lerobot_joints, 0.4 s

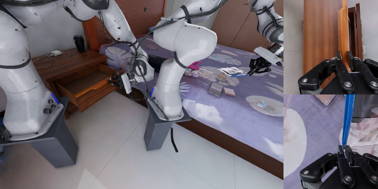R joints -55 37 -38 -98 41 123 -30, 69 -976 495, 21 -2 -98, 97 12 20, 12. L joints -42 65 -30 -95 59 77 -76, 296 -2 310, 31 88 -36, 30 27 91, 19. Camera -445 -26 814, 73 -24 -64, -22 -97 11
{"right_j1.pos": -55.4, "right_j2.pos": 36.6, "right_j3.pos": -38.0, "right_j4.pos": -97.8, "right_j5.pos": 41.0, "right_j6.pos": 122.8, "right_j7.pos": -29.7, "right_grip.pos": 14, "left_j1.pos": -41.9, "left_j2.pos": 64.9, "left_j3.pos": -29.5, "left_j4.pos": -95.2, "left_j5.pos": 58.9, "left_j6.pos": 76.9, "left_j7.pos": -75.7, "left_grip.pos": 22}

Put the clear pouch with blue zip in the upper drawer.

{"right_j1.pos": -54.5, "right_j2.pos": 34.2, "right_j3.pos": -38.5, "right_j4.pos": -100.8, "right_j5.pos": 40.1, "right_j6.pos": 123.8, "right_j7.pos": -29.4, "right_grip.pos": 0, "left_j1.pos": -42.7, "left_j2.pos": 65.2, "left_j3.pos": -30.3, "left_j4.pos": -93.8, "left_j5.pos": 57.2, "left_j6.pos": 76.6, "left_j7.pos": -76.4, "left_grip.pos": 0}
